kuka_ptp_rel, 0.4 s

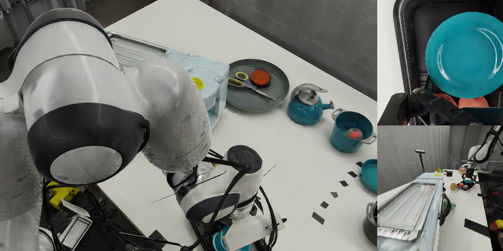R joints -38 18 10 -149 -8 165 -88, 377 -187 49, -3 2 -100, -93 37 3, 86. Camera 29 -393 982, 45 44 -78, 70 -72 0

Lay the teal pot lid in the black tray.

PTP_REL {A1 1.72, A2 3.42, A3 -1.92, A4 1.06, A5 -0.83, A6 2.53, A7 0.45}
GRIP(72.2)
